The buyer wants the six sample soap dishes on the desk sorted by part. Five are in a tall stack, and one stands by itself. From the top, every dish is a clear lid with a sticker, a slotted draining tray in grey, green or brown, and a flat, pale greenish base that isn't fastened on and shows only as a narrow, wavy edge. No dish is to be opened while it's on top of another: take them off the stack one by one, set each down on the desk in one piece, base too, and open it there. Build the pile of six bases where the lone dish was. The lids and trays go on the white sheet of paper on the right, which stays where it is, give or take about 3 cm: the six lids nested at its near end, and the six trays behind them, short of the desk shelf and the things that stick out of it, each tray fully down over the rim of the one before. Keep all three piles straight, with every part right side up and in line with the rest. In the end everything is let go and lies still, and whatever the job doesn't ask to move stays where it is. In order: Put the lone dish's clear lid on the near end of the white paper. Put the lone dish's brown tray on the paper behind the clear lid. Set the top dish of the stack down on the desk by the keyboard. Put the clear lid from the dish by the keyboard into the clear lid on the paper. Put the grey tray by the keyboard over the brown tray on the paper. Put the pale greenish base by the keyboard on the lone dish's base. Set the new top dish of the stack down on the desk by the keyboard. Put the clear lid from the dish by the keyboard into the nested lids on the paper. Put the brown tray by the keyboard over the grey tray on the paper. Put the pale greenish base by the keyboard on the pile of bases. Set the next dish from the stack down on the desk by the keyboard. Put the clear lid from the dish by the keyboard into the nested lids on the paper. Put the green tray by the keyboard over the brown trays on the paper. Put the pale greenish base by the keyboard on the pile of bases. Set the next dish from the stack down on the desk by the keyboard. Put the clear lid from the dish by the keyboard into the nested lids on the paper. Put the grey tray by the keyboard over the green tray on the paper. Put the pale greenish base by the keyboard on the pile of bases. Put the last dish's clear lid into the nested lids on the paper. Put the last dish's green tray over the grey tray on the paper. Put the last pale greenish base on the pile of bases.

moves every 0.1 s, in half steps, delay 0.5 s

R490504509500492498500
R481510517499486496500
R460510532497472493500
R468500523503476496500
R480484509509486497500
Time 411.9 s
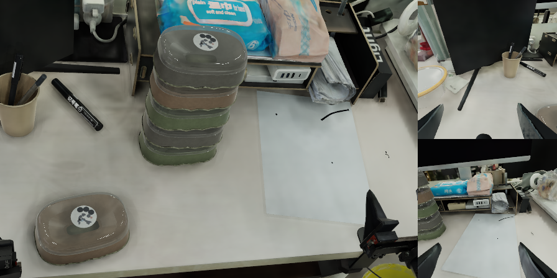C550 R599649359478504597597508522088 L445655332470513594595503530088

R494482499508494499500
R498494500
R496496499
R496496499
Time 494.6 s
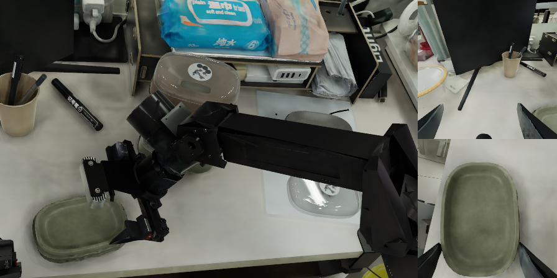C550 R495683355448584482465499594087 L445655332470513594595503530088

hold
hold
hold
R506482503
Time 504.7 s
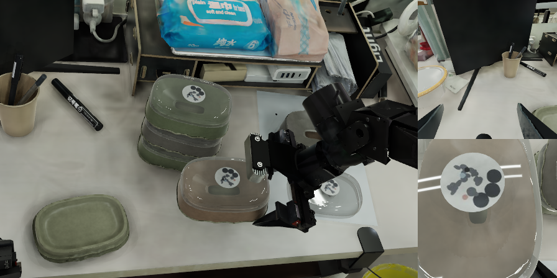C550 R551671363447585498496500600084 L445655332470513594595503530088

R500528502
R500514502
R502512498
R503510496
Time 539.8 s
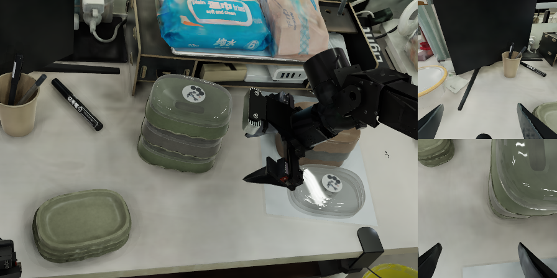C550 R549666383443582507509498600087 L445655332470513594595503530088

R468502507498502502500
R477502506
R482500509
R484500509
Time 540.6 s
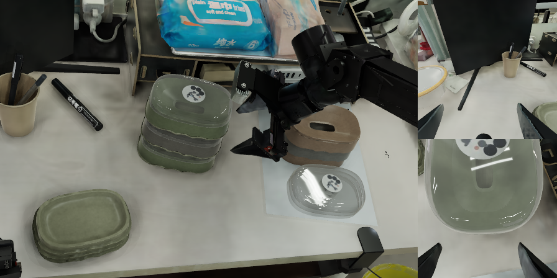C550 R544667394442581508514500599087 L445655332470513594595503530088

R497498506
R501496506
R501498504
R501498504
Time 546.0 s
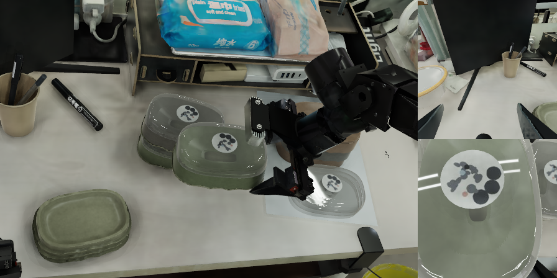C550 R549661369446584499500501600082 L445655332470513594595503530088

R501580504
R502578502
R501570504
R501552504
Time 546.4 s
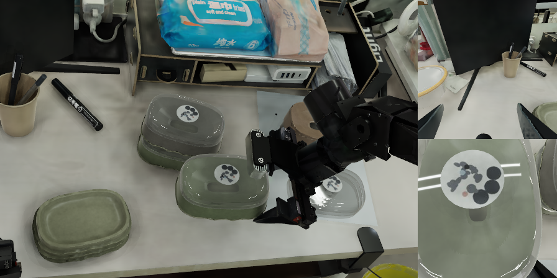C550 R551671363447585497497501600082 L445655332470513594595503530088

R502534502
R504520503
R504518499
R507516497
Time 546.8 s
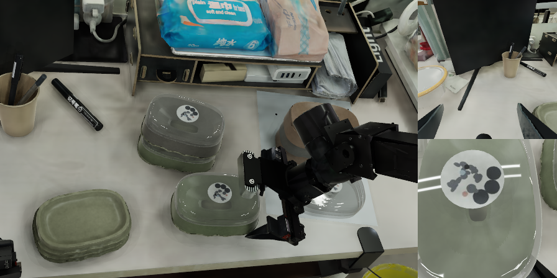C550 R551683363447585498497501600082 L445655332470513594595503530088

R507514497
R505512497501498496514
R504512499501500496507
R507514497499500496505
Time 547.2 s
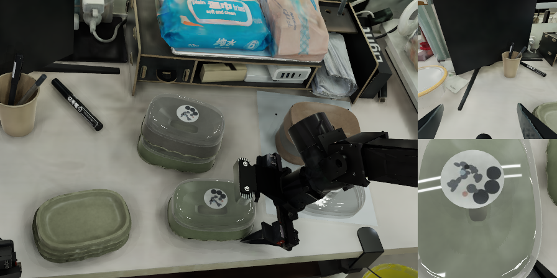C550 R551687364446584499497499600082 L445655332470513594595503530088

R506512499
R506508499
R504504499
R508504499
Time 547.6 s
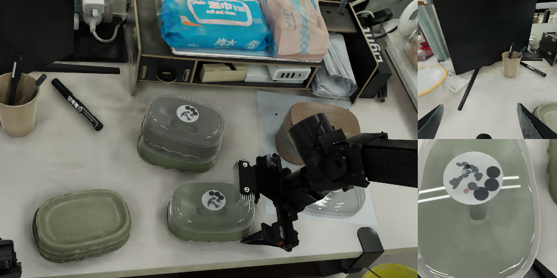C550 R551688363446584499496499600085 L445655332470513594595503530088

R510502500
R506486499
R502468498
R482452499502498502500
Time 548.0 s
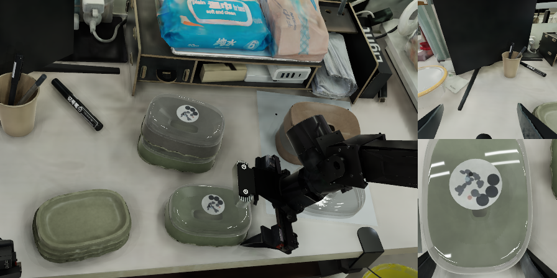C550 R551689363447585499496499600087 L445655332470513594595503530088

R464448500501496506500
R472468497499496506500
R488484498
R496494497
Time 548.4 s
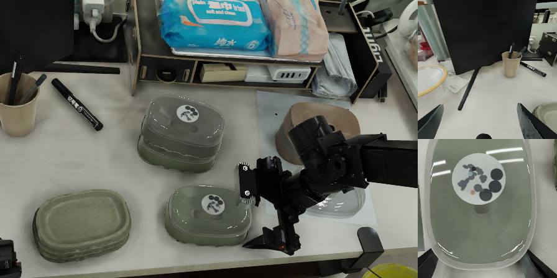C550 R552687363448586498496500600087 L445655332470513594595503530088

R496492499
R496492499
R494492499
R496494499
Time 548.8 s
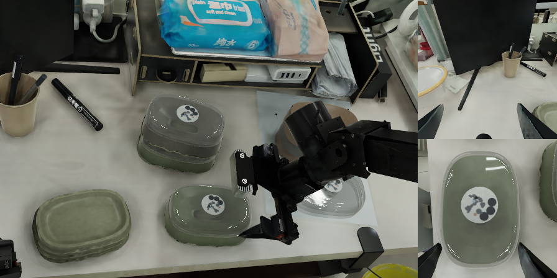C550 R548682363447585498494499600087 L445655332470513594595503530088

R498496502
hold
hold
hold
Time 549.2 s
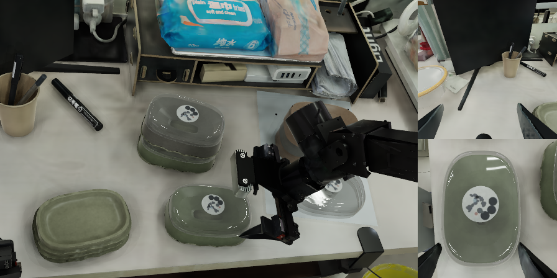C550 R548681363447584497494500600087 L445655332470513594595503530088

hold
R496500499
R492500501500502500500
R492500501
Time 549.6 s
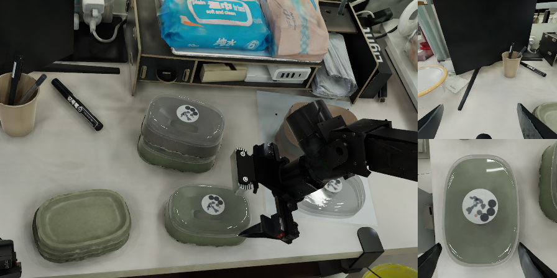C550 R548681363446584497494500600087 L445655332470513594595503530088

R496502501
R497502504502502498487
R500502502502500498487
R500504502502500498492
R501504504502500498493
R501502504502500498493
R502502502502500498493
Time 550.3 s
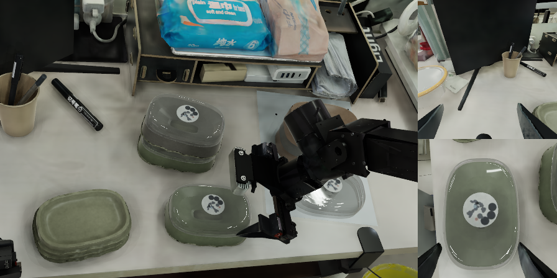C550 R547680363445584497495500600085 L445655332470513594595503530088

R502498500
R502494500
R502484500
R502474500
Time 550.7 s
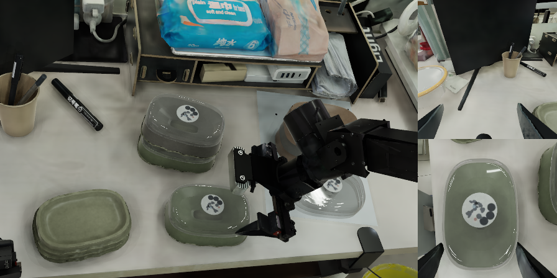C550 R547680363445584497495500600082 L445655332470513594595503530088

R511466504500500500504
R525466506
R549476510498500500490
R566484515
R561490512498500502504
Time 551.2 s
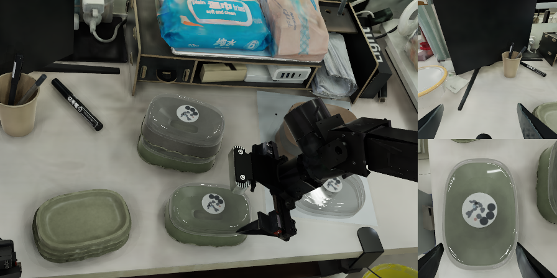C550 R547678364446584499495499600082 L445655332470513594595503530088

R558488514
R562488515
R564488515
R566490515
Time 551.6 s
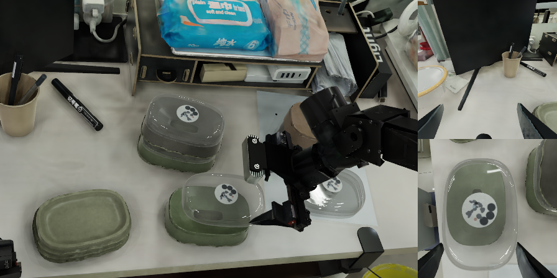C550 R553675366447585499496499600082 L445655332470513594595503530088

R566492515497498504500
R565492513
R565492513
R566494515497498504500
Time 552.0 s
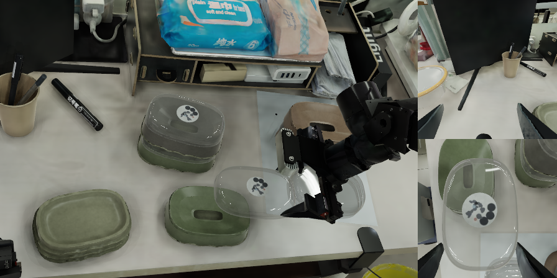C550 R566673370448585500498498600082 L445655332470513594595503530088

R564496515
R557498512
R547500508
R536500504497498506500
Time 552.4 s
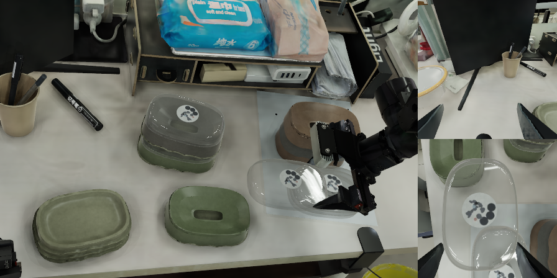C550 R580672375448585501499498600082 L445655332470513594595503530088

R526500502
R516500501
R510504500
R508506499
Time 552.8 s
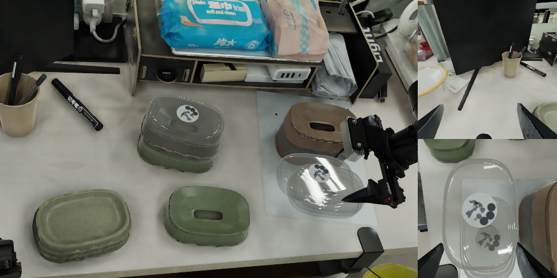C550 R593672380448586502499497600082 L445655332470513594595503530088

R506508499
R504506499499502504500
R504506499
R506508499
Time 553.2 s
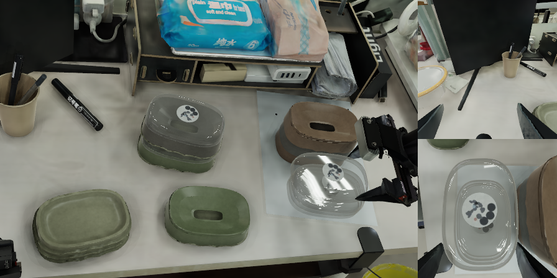C550 R599673381448585501499498600082 L445655332470513594595503530088

R504506499
R500504498
R497500495
R497500495
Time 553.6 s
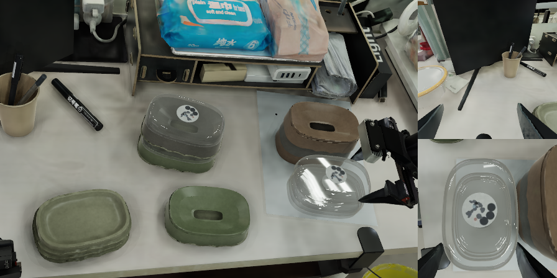C550 R601674382448585501499498600082 L445655332470513594595503530088

R497498495
R495498495
R495498495
R497500495
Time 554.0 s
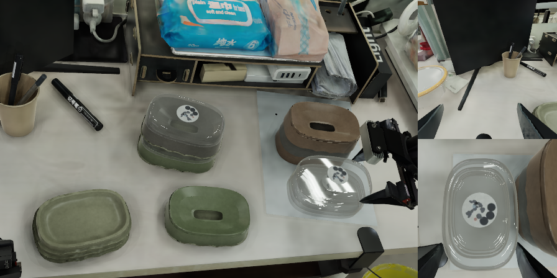C550 R602676382448585502500497600082 L445655332470513594595503530088

hold
hold
hold
hold
R500506500
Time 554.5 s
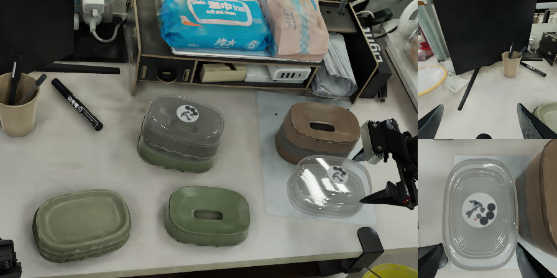C550 R602675382447585502500497600082 L445655332470513594595503530088

R500512500
R500510502
R499510504
R501512504
R501512504
R499506504500498500514
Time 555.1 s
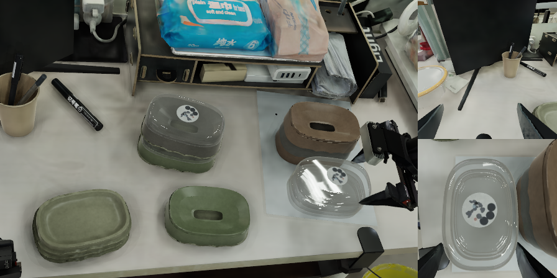C550 R602676381446584501500499600082 L445655332470513594595503530088

R499500504500498500507
R501500504502500498505
R501498504
R501498504
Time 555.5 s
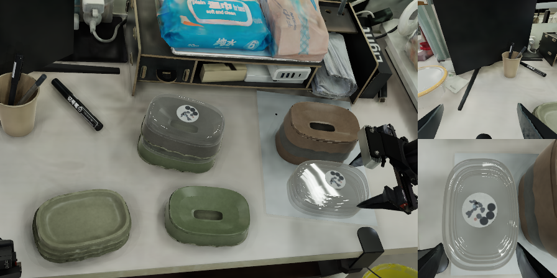C550 R602678381446584501500499600082 L445655332470513594595503530088

R502498502
hold
hold
hold
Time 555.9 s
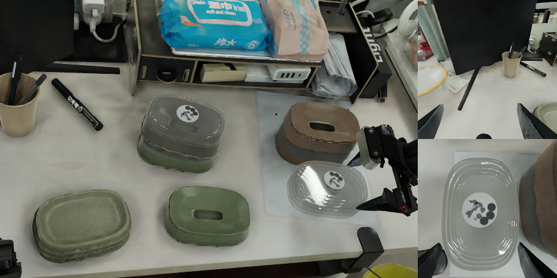C550 R601679381446584500499499600087 L445655332470513594595503530088

hold
R511484498
R517466497
R509460495
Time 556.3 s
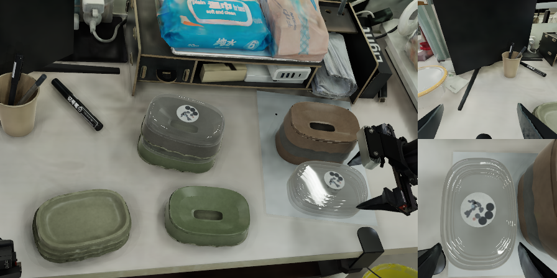C550 R602679382446584501499498600087 L445655332470513594595503530088

R497466493
R466484486505498497495
R438496481511498494495
R443502488511500494500
R446504495511504494493
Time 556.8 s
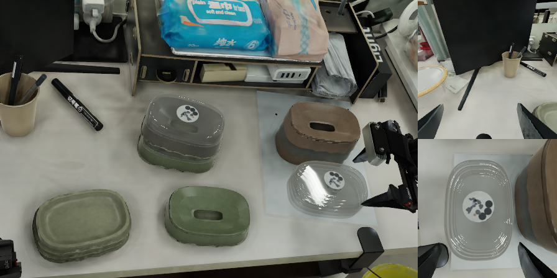C550 R603675382446584502500498600087 L445655332470513594595503530088

R440506494514504492493
R429504490514502492500
R454502496511504496500
R456502497511504496494
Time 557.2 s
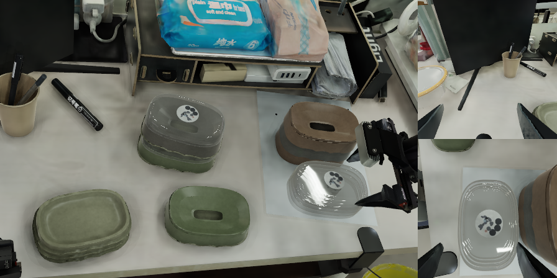C550 R596672378448585504498494600083 L445655332470513594595503530088

R444504494513504494494
R425504489515502493500
R452502498511504494500
R453502500511506496493
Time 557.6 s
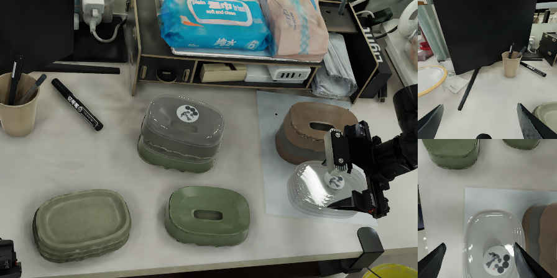C550 R584673375451587510497487599077 L445655332470513594595503530088

R444504496513506494493
R427502489515502493500
R452500498513504496500
R453500500513506496493
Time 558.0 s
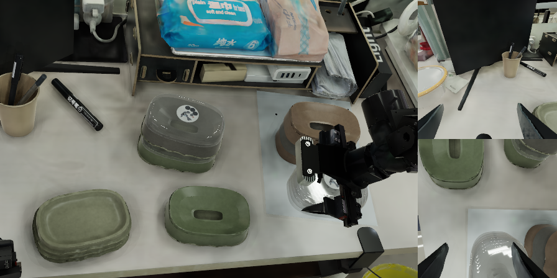C550 R573674372455588516496480598071 L445655332470513594595503530088

R442502496515506494493
R428502492517502495500
R452504498511504496500
R463502502511506496493
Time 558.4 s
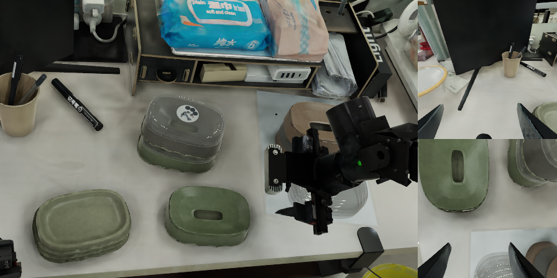C550 R562674370458588522496474596065 L445655332470513594595503530088

R463498504511504498493
R461498501511502498500
R467498504509504497500
R473498505508504499500
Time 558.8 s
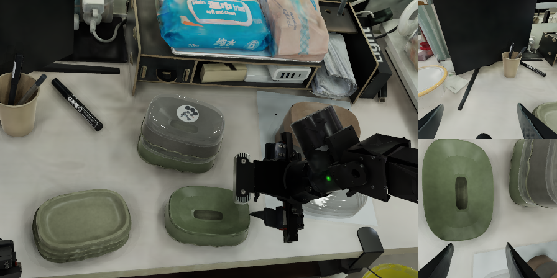C550 R552675367462588529495467594059 L445655332470513594595503530088

R479498506506502499500
R481498505506502499500
R481498505506502499500
R481498505506502499500
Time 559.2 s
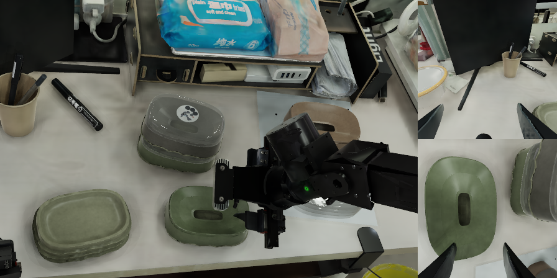C550 R546676366464587533495463593052 L445655332470513594595503530088

R479498506506502501500
R485498507506502501500
R490496509
R494496509
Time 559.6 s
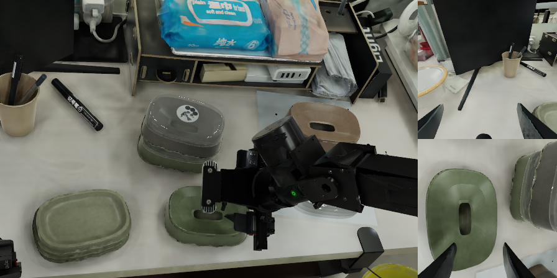C550 R542676365466587535495461592052 L445655332470513594595503530088

R495496507
R495498507
R495498507
R495498505
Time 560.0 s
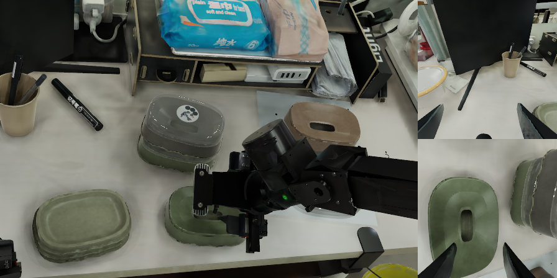C550 R540676365466587537494459591052 L445655332470513594595503530088

R497498504
hold
hold
hold
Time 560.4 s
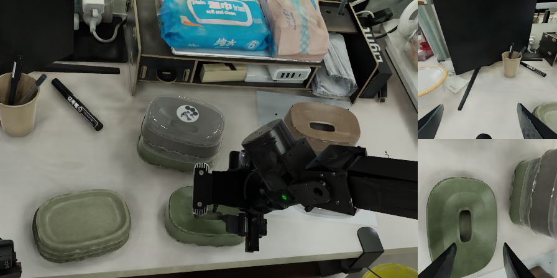C550 R540676365467586538495458591052 L445655332470513594595503530088

R493514507
R483526513
R482538519
R484538522
R490534521
R495530517
